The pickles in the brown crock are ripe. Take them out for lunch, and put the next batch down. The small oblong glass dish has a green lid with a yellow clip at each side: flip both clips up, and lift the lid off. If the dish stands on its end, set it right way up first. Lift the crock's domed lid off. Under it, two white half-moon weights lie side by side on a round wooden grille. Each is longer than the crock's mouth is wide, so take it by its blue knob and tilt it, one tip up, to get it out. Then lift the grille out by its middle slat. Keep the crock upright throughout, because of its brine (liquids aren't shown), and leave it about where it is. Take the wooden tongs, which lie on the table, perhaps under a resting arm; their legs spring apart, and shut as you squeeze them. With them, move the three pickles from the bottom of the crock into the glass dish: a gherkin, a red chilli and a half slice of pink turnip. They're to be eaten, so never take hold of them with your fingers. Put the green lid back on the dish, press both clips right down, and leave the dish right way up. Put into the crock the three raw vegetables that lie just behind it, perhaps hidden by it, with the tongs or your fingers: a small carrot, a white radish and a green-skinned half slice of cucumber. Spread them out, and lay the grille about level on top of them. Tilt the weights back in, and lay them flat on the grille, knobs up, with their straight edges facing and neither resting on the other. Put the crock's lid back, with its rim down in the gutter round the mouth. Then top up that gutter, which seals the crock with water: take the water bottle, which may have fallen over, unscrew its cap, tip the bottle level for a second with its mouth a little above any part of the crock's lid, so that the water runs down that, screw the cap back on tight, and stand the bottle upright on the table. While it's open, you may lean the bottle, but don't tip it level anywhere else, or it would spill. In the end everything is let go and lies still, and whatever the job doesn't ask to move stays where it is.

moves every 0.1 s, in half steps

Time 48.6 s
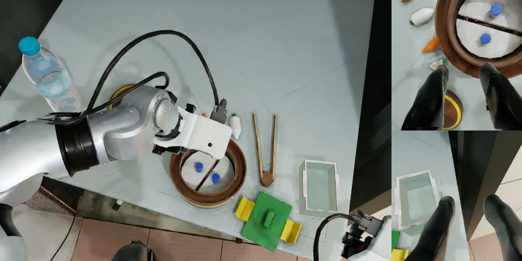C565 R571644282542547578588500453025e558619201 L497638314528594519466528410029e448589283

L526504479498538518500
L526506479500536520500
L526506481500536518500
L524508481500536518500
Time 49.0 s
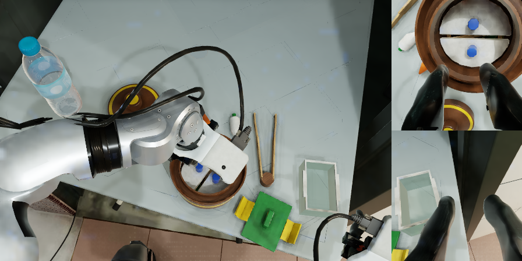C565 R571644282542547578588500453025e558619201 L503640308519598511438520424029e455587284

L522506483500534516500
L521506488500528514500
L517504490499522512500
L510500499501512506500
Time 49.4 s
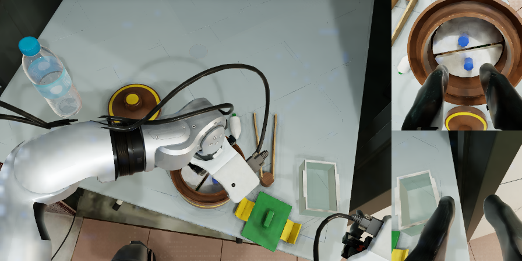C565 R571644282542547578588500453025e558619201 L507642304511599507423513437029e461587283

L506498501500508504500
L508498499500508504500
L512500497501512506500
L514500496501512506500
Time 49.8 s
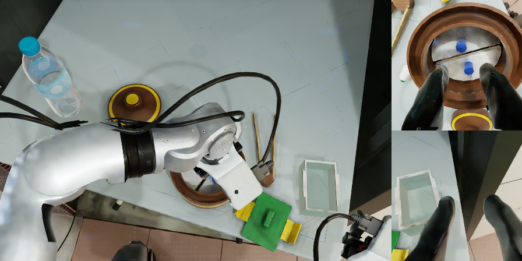C565 R571644282542547578588500453025e558619201 L508643302507600506418509444029e464587283

L512500499501512506500
L508498501500506502500
L505496506
L503494506
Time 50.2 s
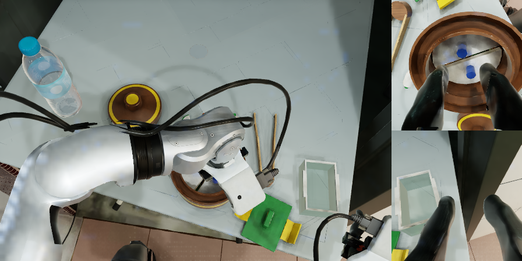C565 R571644282542547578588500453025e558619201 L509643301505600506414507449029e466588283

L503494506
L503494506
L503494506
L503494506
L502496504
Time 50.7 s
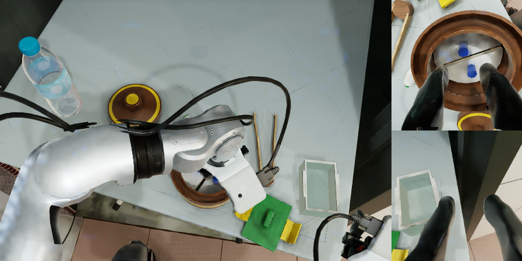C565 R571644282542547578588500453025e558619201 L509643302505600506415508448029e466588283

hold
hold
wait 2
L498524502
L498544504
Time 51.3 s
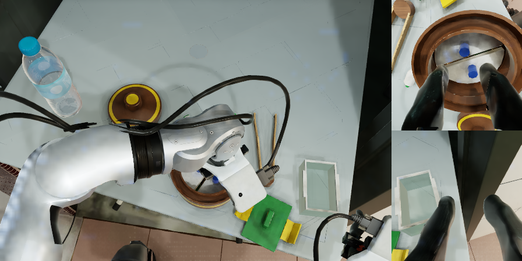C565 R571644282542547578588500453025e558619201 L510644302506600506416508447029e466589283

L496554504
L496546502
L498538500
L498534500
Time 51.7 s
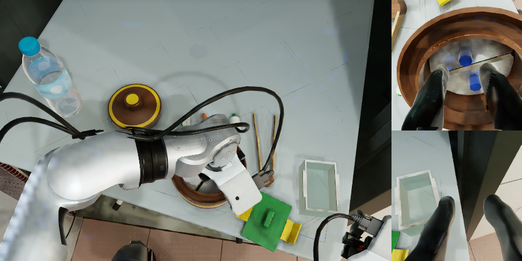C565 R571644282542547578588500453025e558619201 L509651303506600506416508447029e466593283

L500528498
L498526498
L498524496
L498522496
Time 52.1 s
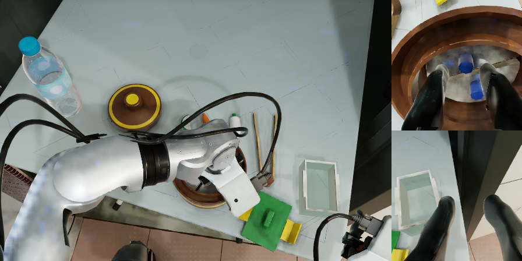C565 R571644282542547578588500453025e558619201 L509655303506600506416509447029e467595283

L500520496
L500520496
L500516496498502502471
L498510496498502502471
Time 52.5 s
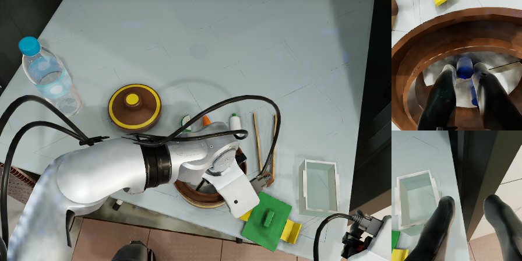C565 R571644282542547578588500453025e558619201 L509656303506600506416508447015e467596282

L498508496498502502486
L498508496500502502486
L498508496500502502486
L498508496
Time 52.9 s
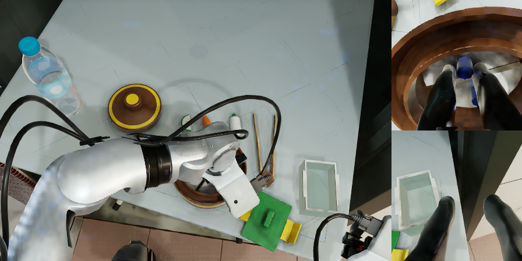C565 R571644282542547578588500453025e558619201 L509656303506600506415508447015e467596282

L500508496
L500508496
L498508496
L498508496
L500508496
L498508496
L498508496
L496492496509500493490
L494478497520500486490
L495476489528502481490
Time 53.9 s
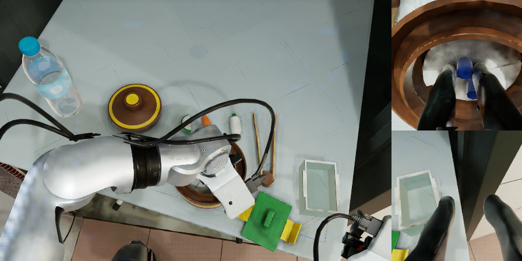C565 R571644282542547578588500453025e558619201 L508655304510599514417516447015e463594283

L503478488532504478490
L503480490532504478490
L501480492532502478490
L499482490531502476490
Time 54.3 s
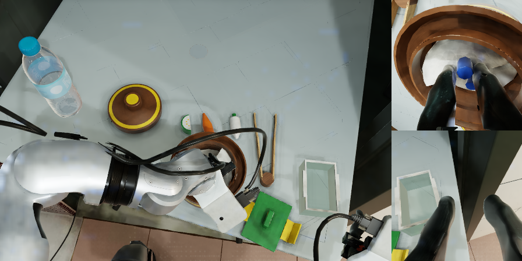C565 R571644282542547578588500453025e558619201 L507651302523592532420536452015e457593284

L499480492533502476490
L499476494533502476490
L500472496533502476490
L498464498531502476490
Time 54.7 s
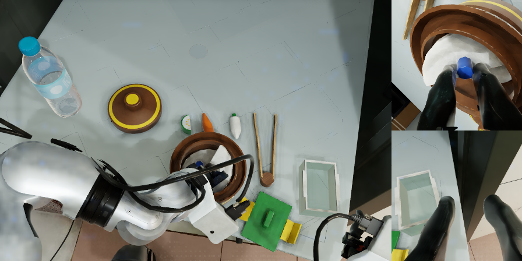C565 R571644282542547578588500453025e558619201 L506647302535580549426555461015e453594284

L500456500532502478490
L500446500524502483490
L500440500517502488490
L502434502509502493490
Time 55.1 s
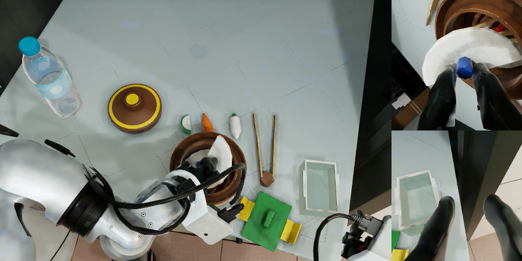C565 R571644282542547578588500453025e558619201 L506638303541570559431566470015e450591284

L506434497504502496490
L499460494489508507490
L495484491476514519490
L470498497469520528490
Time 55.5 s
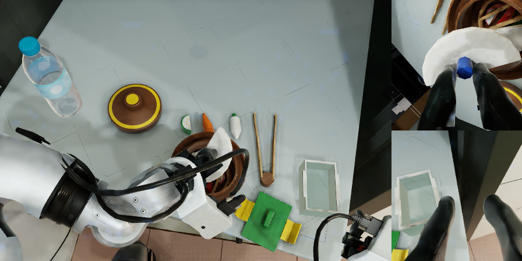C565 R571644282542547578588500453025e558619201 L504631303538576553426559469015e446584282

L448502504467520528490
L430504508471520526490e433486474
L430506504472520523490
L426504508478518521490
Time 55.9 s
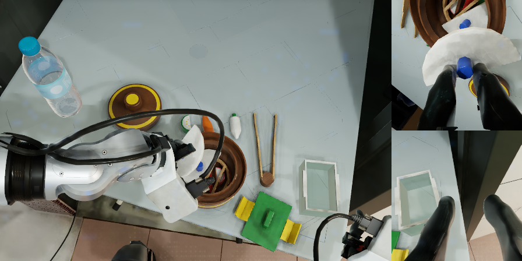C565 R571644282542547578588500453025e558619201 L491631306529589535415541467015e436580278

L452500505487514512490
L450510504483512512490
L440518507480512516490
L427518512478512519490
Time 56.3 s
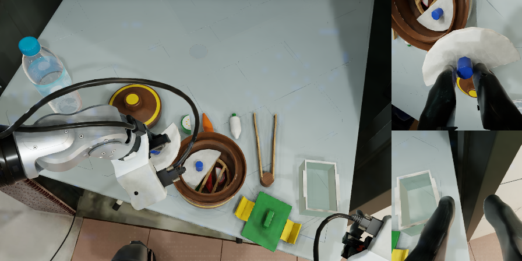C565 R571644282542547578588500453025e558619201 L481632308523594525410531470015e432580275

L444540506480512518490
L460564503480512516490
L470580503482510516490
L480552504489506511490
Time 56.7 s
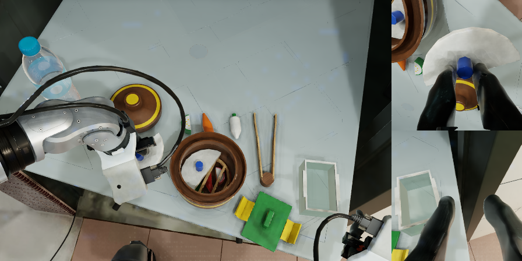C565 R571644282542547578588500453025e558619201 L474642309515598513405518473015e433584277

L490552503491506509490
L496562498491506509490
L498572498489506509490
L494558501491504509490
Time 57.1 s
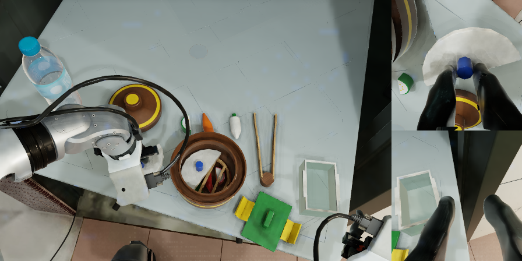C565 R571644282542547578588500453025e558619201 L474652309510599508404512476015e437589280

L494548503494502505490
L496538500
L496532500
L500526498498500500490
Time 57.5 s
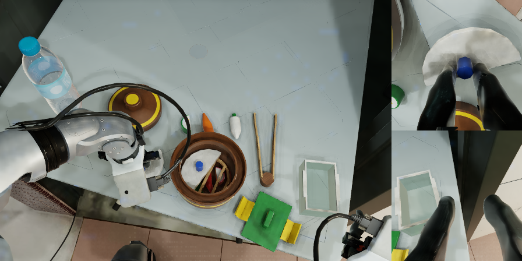C565 R571644282542547578588500453025e558619201 L473659309508599506403509476015e440593281

L500524498
L500522498496502502490
L500520498
L500514496e500516500
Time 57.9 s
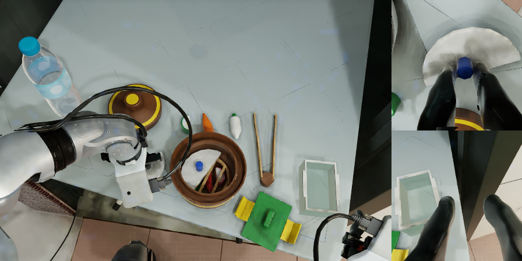C565 R571644282542547578588500453025e558619201 L473663309507600505403508477015e441596282

L498514496e496516498
L502512498
L502506500500500498514
L504504496500500498506
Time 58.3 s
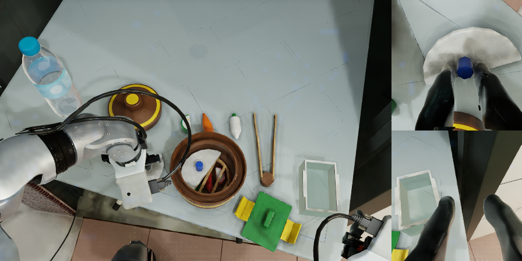C565 R571644282542547578588500453025e558619201 L473664309507600505403508477020e441597281

L504504496
L502504496
L500502496
L502502496
L502502496
hold
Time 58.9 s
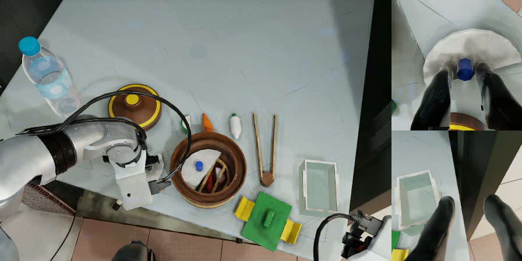C565 R571644282542547578588500453025e558619201 L473665309507600505403508477021e441598281

hold
hold
hold
L500468500
L502436500
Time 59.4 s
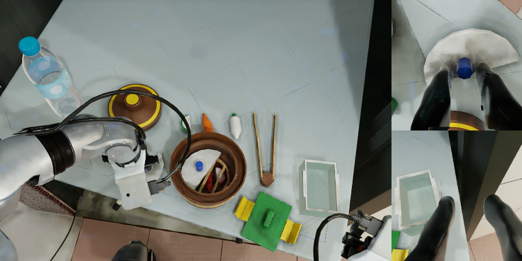C565 R571644282542547578588500453025e558619201 L472662309507600505403508477021e440596281

L520404498500494500500
L538392494500492502500
L551392492502486502500
L555394492502482504500
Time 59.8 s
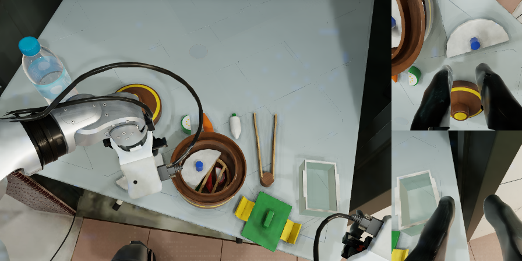C565 R571644282542547578588500453025e558619201 L478643310504600508404507472021e441587281

L567432490502476504504
L577470491503474506500
L572492496505472506500
L543492503504478504500
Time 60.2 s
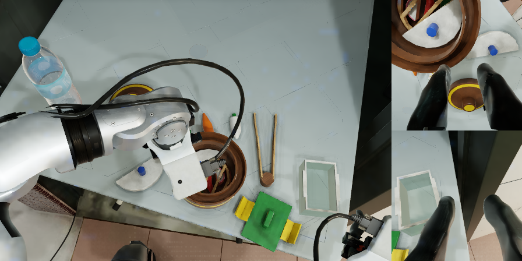C565 R571644282542547578588500453025e558619201 L491638308500599511408504460025e451584283

L531500505504482502500
L530508503504486502500
L534512502504488502500
L525510507506488501500
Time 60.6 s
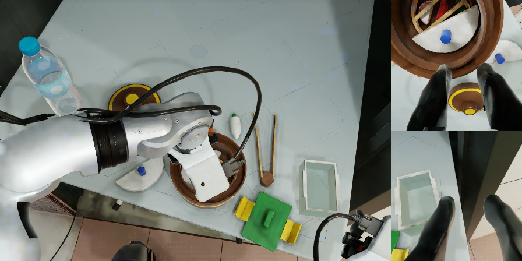C565 R571644282542547578588500453025e558619201 L496640307497599512412503453025e457585283

L519508506504490502500e530492497
L517506506504492502500e528490497
L515506504502492502500
L512508503502494502500
